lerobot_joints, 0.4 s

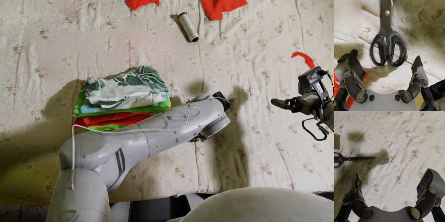R joints -96 -59 109 -109 -50 -34 54, 419 -343 163, 66 36 -66, 48 -87 0, 121. L joints 40 -86 -11 -73 46 9 -68, 339 -69 21, 11 -16 -98, -85 -52 -1, 106. Camera 148 198 854, 28 -19 -94, -6 -98 18
{"right_j1.pos": -96.4, "right_j2.pos": -59.3, "right_j3.pos": 109.1, "right_j4.pos": -108.8, "right_j5.pos": -49.6, "right_j6.pos": -33.8, "right_j7.pos": 54.3, "right_grip.pos": 100, "left_j1.pos": 39.7, "left_j2.pos": -86.2, "left_j3.pos": -10.6, "left_j4.pos": -73.0, "left_j5.pos": 46.5, "left_j6.pos": 9.0, "left_j7.pos": -68.4, "left_grip.pos": 88}

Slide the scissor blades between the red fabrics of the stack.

{"right_j1.pos": -96.4, "right_j2.pos": -59.3, "right_j3.pos": 109.1, "right_j4.pos": -108.8, "right_j5.pos": -49.6, "right_j6.pos": -33.8, "right_j7.pos": 54.3, "right_grip.pos": 99, "left_j1.pos": 39.9, "left_j2.pos": -87.5, "left_j3.pos": -10.1, "left_j4.pos": -70.0, "left_j5.pos": 46.4, "left_j6.pos": 8.3, "left_j7.pos": -67.6, "left_grip.pos": 88}
